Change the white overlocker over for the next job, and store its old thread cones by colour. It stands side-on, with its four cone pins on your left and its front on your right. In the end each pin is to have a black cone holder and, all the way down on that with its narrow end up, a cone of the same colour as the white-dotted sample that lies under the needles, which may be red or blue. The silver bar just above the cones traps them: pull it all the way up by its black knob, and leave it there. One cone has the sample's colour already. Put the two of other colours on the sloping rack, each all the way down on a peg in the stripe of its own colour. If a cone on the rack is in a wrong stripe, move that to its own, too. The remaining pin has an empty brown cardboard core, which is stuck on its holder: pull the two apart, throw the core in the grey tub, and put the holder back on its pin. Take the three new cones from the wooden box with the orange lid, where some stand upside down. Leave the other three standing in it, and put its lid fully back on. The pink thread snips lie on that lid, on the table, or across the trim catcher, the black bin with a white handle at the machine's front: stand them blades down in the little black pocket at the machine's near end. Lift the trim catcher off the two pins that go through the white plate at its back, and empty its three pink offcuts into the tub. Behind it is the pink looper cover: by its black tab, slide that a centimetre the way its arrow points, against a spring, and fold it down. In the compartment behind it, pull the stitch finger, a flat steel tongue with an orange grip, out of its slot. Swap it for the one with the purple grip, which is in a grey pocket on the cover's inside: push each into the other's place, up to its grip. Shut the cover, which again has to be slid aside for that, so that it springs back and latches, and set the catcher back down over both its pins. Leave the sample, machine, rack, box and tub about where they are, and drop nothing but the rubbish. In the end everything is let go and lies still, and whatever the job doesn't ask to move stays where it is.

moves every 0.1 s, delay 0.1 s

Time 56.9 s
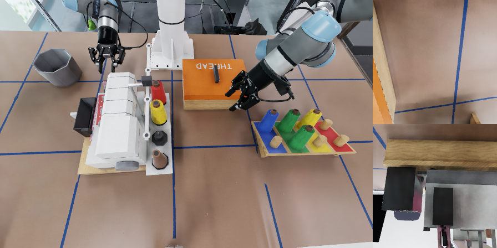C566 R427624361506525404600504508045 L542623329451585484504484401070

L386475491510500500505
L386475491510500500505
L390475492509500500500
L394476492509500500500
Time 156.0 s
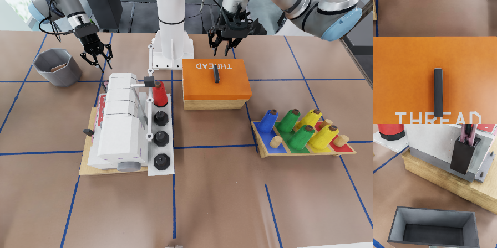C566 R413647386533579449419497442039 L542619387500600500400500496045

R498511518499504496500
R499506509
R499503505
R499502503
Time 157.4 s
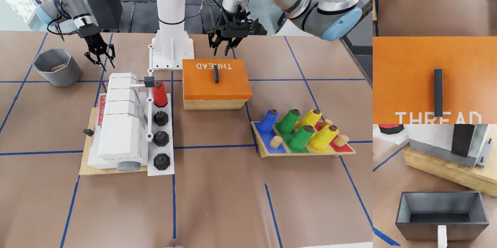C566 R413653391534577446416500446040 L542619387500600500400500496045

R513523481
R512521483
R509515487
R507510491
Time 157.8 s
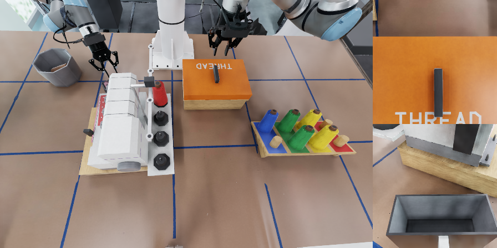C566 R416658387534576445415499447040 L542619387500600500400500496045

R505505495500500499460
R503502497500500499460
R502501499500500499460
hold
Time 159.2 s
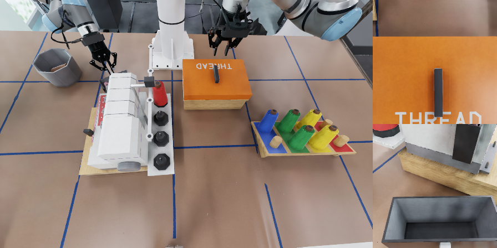C566 R416653384535576446416500446013 L542619387500600500400500496045

R444433458504472505490
R442443450504468505490
R443452446504465504490
R448461441503464502490
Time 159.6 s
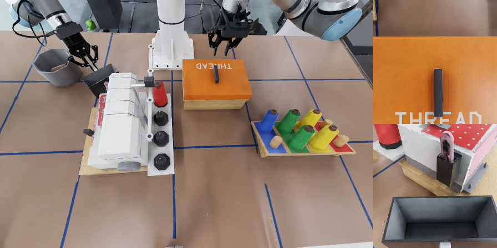C566 R405638374541580457429499430013 L542619387500600500400500496045

R451469437502463501490
R458476426501460499490
R463481416501457498490
R473491406500456496490
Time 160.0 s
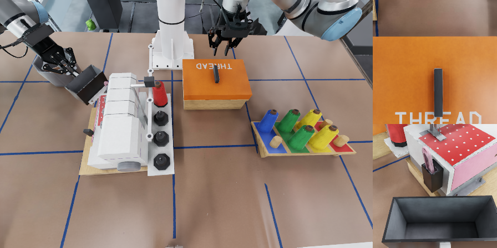C566 R393632359551582473453500412013 L542619387500600500400500496045

R481498399499455494490
R497507403499459492490
R509514409498463492490
R521519433499473493490
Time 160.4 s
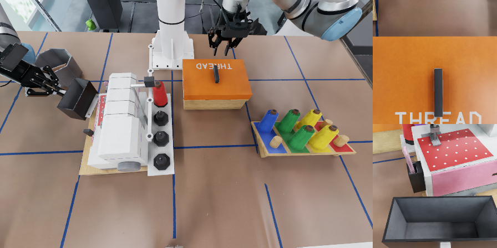C566 R389632337560580494488501401013 L542619387500600500400500496045

R529522454499481495490
R525517473499489497490
R518512486499494499490
R511508495500497499490
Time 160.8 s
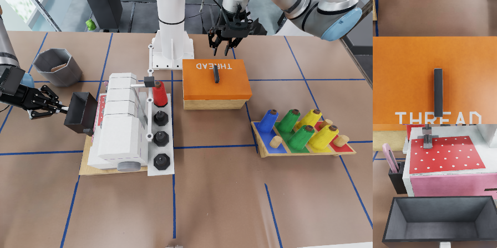C566 R394636323564577504506500400013 L542619387500600500400500496045

R506505498
R503503500
R501502501
hold
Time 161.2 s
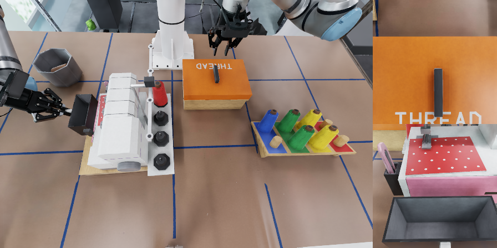C566 R396638322564576505508500400013 L542619387500600500400500496045

hold
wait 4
R504502499
R508504498
R508504498
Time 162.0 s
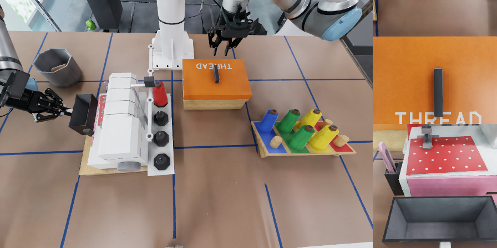C566 R396638323565576506508500400013 L542619387500600500400500496045

R506503498
R504505498
R502507499
R501509499
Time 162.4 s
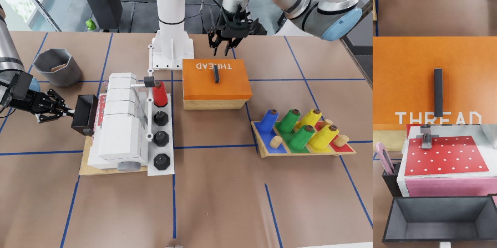C566 R398639322564576506508500400013 L542619387500600500400500496045

R501510499
R501512499
R501513499
R501511499
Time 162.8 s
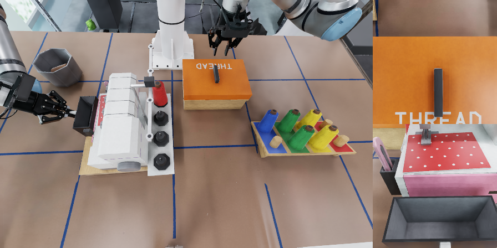C566 R398641322565576505508500400013 L542619387500600500400500496045

R501508499
R501504499
R501502499
hold
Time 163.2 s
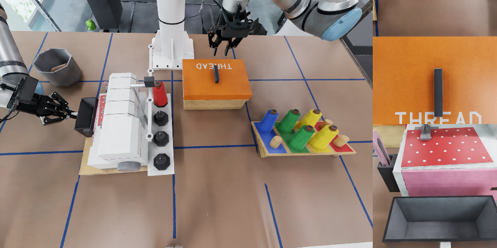C566 R398644322564576506508500400013 L542619387500600500400500496045

hold
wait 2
R500500500499500500527 L500513493
R500500500500500500527 L501527487
R500500500500500500527 L501543480
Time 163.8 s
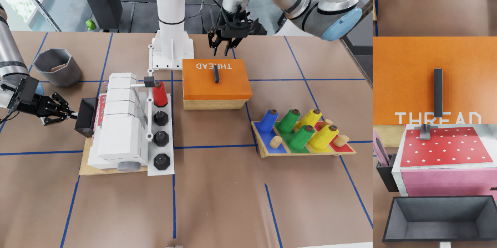C566 R398644322564576505508500400013 L542619387500600500400500496045

R499499501500500500527 L502553476
R492491500500500500520 L502553479
R485483500500500500505 L502549484
R477473499 L502542490
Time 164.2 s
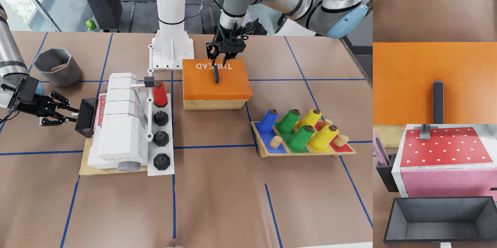C566 R398643322565576505508500400040 L542630382500600500400500496045

R471466497 L502537495
R472467497 L501526498
R475471497 L501518499
R482479498 L501510500500500500460
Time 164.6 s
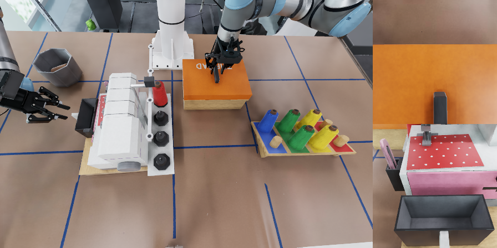C566 R392637322564576505508500400040 L542639380500600500400500496045

R488487499 L501505500500500500460
R493493499 L501503500500500500460
R496496500
R497498500 L500501500500500500466
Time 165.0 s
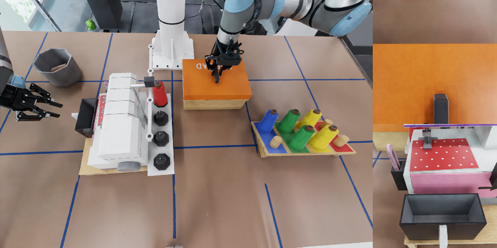C566 R389633321565576505508500400040 L542641380500600500400500496026

R498498500 L500501500500500500481
L500500500500500500483
L500500500500500500483
L500500500500500500483
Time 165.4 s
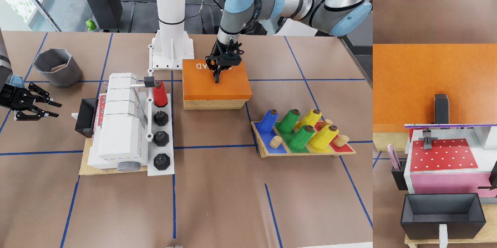C566 R389632322564576505508500400040 L542641380500600500400500496017

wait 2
L500490500
L500480500
L500462500
L499446500
L519444502
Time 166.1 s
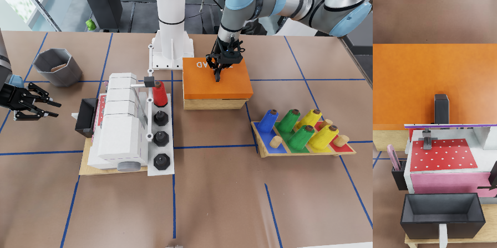C566 R388632321564576505508500400040 L543637380500600500400500495017

L538446504
L566460506
L588474509
L602485510
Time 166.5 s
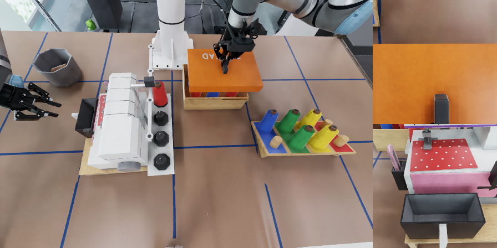C566 R388632321564576505508500400040 L551625381500600500400500496017

L609491512
L613494512
L615495513
L616496513
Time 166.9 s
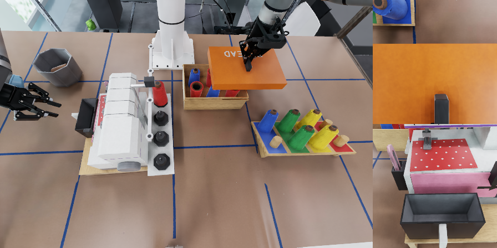C566 R388632321564576505508500400040 L576623383500600500400500495017

L616496514
L614508513
L612520513
L599544511499500500490
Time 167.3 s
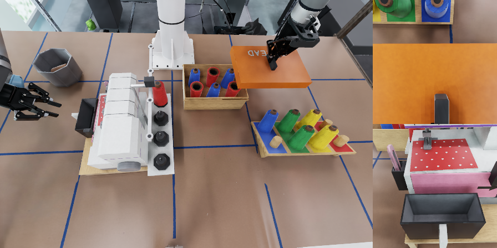C566 R389632321564576505508500400040 L604624386500600500400500496017

L586564509
L569579507
L555588505
L538586504
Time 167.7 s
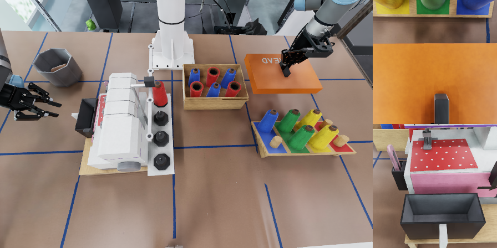C566 R389632321565576505508500400040 L626637388500600499400500496017

L525581503
L513564501
L505548500
L501534500
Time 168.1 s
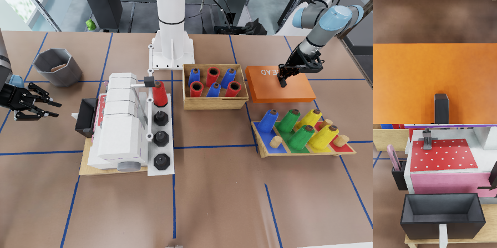C566 R389632321565576505508500400040 L633657389500600499400500496017

L499524499
L499516499
L498509499
L498505499
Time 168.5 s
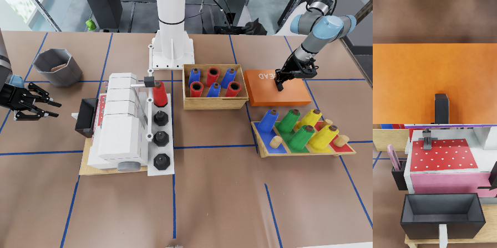C566 R389632321564576505508500400040 L634664389500600499400500496017

L498502499
L498501499
L498500499
L498500499
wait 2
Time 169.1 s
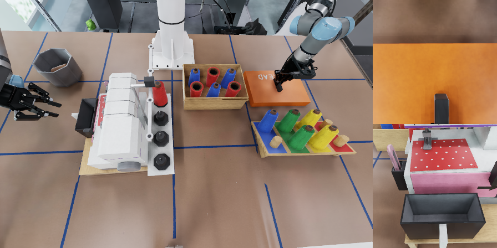C566 R389632321564576505508500400040 L634664389500600499400500496017

hold
hold
hold
R511494512 L500500500500500500528
R522488525 L500500500500500500528
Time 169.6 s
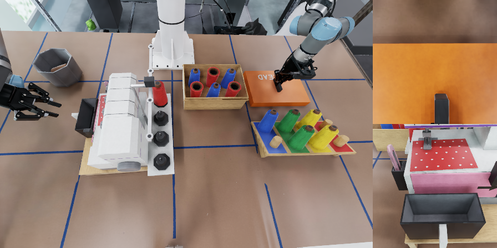C566 R389632321564576505508500400040 L633664389500600499400500496017

R538479545 L500500500500500500528
R551471560500500501500 L500500500500500500528
R560466572 L500482500500501500522
R566462579500501502500 L500464500500502501508
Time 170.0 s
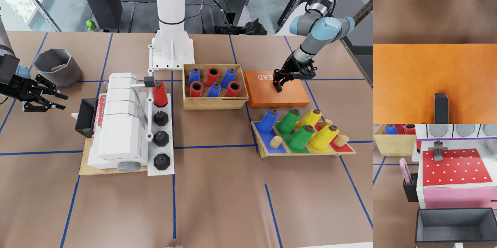C566 R396628330564576505508500400040 L633664389500600499400500496041

R569460582 L496445499498510507500
R571459584 L492432498497518513500
R574460582500501502500 L486429496494528520500
R578462580 L482429494492536526500
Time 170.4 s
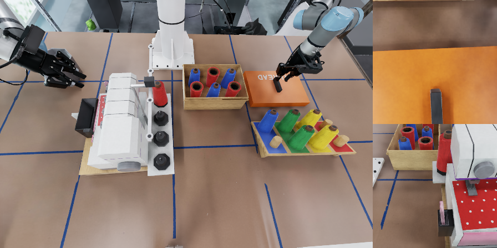C566 R413619349563577505507500400040 L632653388495600498400495503045

R585467573 L479431493488541529500
R590472568500500502500 L478432492485543531500
R597480557500500502504 L478433493481544532500
R603487549499500502505 L478433493478543532500
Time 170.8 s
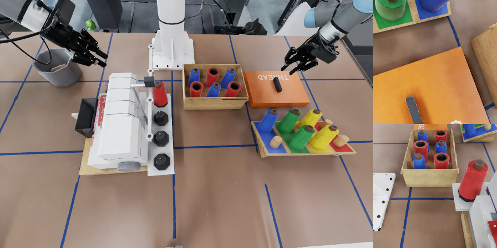C566 R433612367562578504507500400040 L627637386470595496410474535045

R608496536499501502508 L477432492475542532500
R611503526499501502508 L478433493472541532500
R613510515500501502508 L479433493469539532507
R614515507500501502507 L479433494467538531507
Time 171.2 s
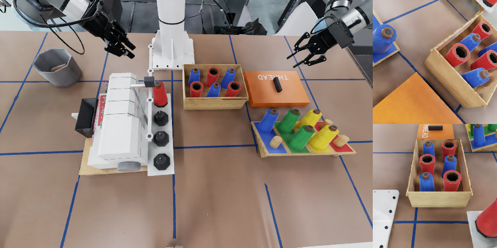C566 R459610376561580504506500400046 L621620383443582493437463568045

R614520500500500502508 L480434494465535531515
R615522496500500502507 L481435495464533531515
R615524494500500502508 L483439495465529529518
R615524493500501502507 L484444495466526527516
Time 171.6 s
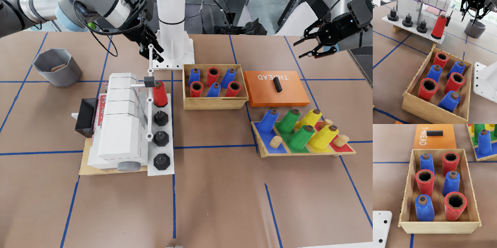C566 R486615376559581503506500400053 L615604381421561492470474592055

R615525492500501501508 L487454496471521523514
R615525492500501501507 L490463497477516519512
R615525492500501501508 L494475498484511513506
R615524492500501501508 L497485499490507508500
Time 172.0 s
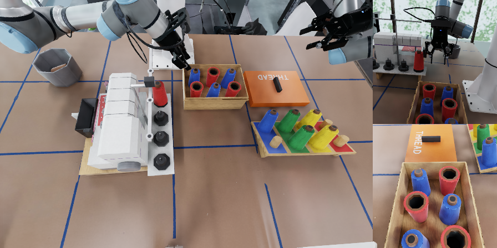C566 R513621374558581503505500400060 L611592380410542495492494599069

R615524492500500502508 L499492500495504504500
R615524492500500502507 L500496500498502502500
R612523492500500502508
R608523493500500502507
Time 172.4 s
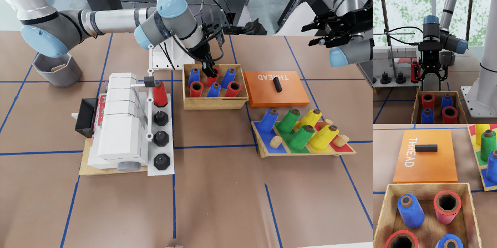C566 R541628372557582503505500400067 L610589380407537497497500600072

R591519494500500501505
R575515496500501501505
R551510498
R531505499
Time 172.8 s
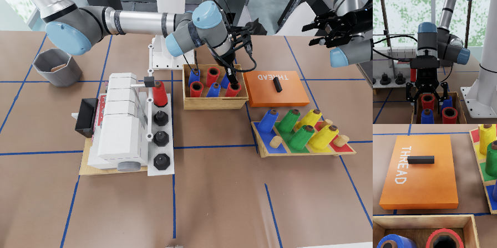C566 R563633370556583503504500400073 L610589380407537497497500600072

R517502500
R509501500
R505500501
R503499501
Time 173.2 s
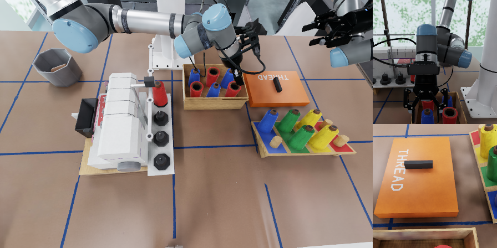C566 R569634370555583502504500400074 L610589380407537497497500600072

R502499501
hold
hold
hold
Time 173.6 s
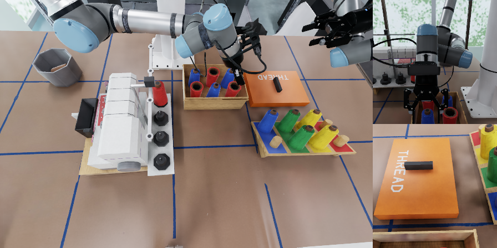C566 R570634370556583502504500400074 L610589380407537497497500600072

hold
R499516499
R500533498
R499544498
R499550498
R499548499
R498545499
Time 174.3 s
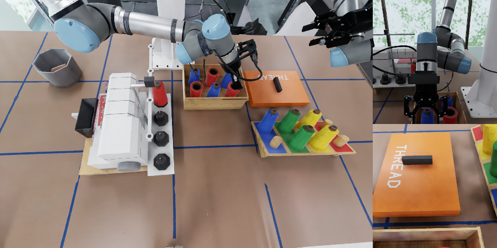C566 R570642370556583502504500400074 L610589380407537497497500600072

R499533500
R499521500
R500511500500499500460
R500506500500499500460
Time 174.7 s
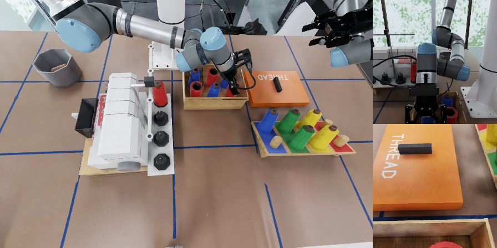C566 R570651369556583502504500400074 L610589380407537497497500600072

R500503500500499500460
hold
R500501500500500500460
R499501499500500500460
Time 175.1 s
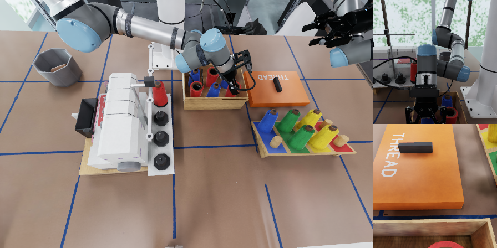C566 R570652370556583503504500400065 L610589380407537497497500600072

R499501499500500500460
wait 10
R498484499
R498467499
R498447499
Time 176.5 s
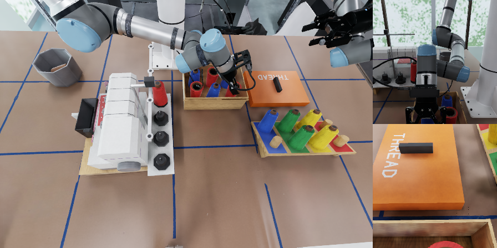C566 R570651370556583503505500400065 L610589380407537497497500600072

R498433498
R498427498
R498424498
R498432498
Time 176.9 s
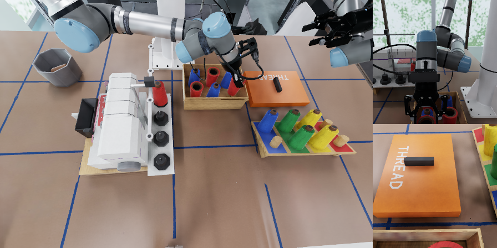C566 R570637370556583503505501400065 L610589380407537497497500600072

R499438498
R499451499504506499490
R498462500508512499490
R498472501515523498490
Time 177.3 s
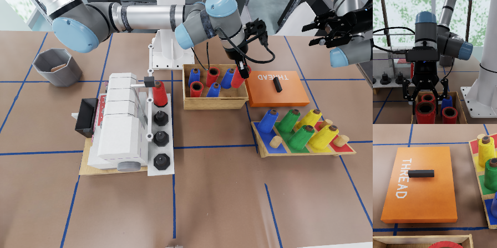C566 R570623370556583503504501400065 L610589380407537497497500600072

R497479502521531498490
R497483503527538498490
R495487503531543498490
R495489503534546498490
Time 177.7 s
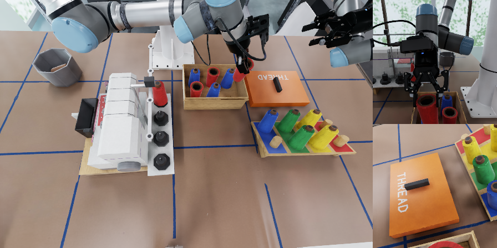C566 R570617371558582503481517403065 L610589380407537497497500600072

R495488504536547498490
R495488504537548498490
R495488504537548498490
R494488504538548498490
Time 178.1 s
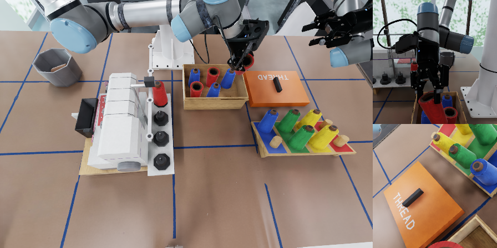C566 R569615372560580504448543426065 L610589380407537497497500600072

R494489504538547498490
R494489505539547498490
R495489505539547497490
R495488506542549497490
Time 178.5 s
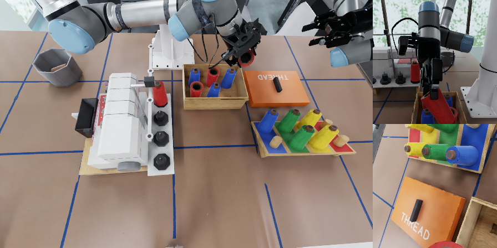C566 R568612373563577504427561469065 L610589380407537497497500600072

R495487506544551497490
R494487507547553498490
R494487507549554498490
R494486507551554498490
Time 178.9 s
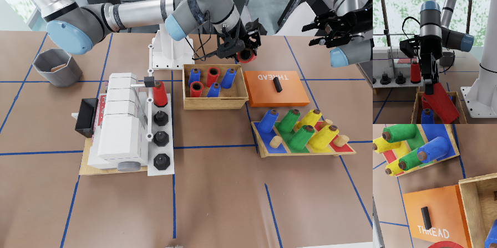C566 R567609375567574504427564524065 L610589380407537497497500600072

R494486507552554498490
R494486508552553497490 L489504499
R494487508551552497490 L479509499
R495488507547547497490 L467513499
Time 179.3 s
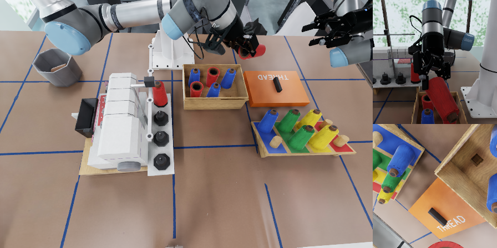C566 R566606376570571504452543576065 L610589380407537497497500600072

R495489506542542498490 L460517499
R496491505534533498490 L461516499
R497493504527526499490 L465515499500499499500
R497495503517517499490 L476511500
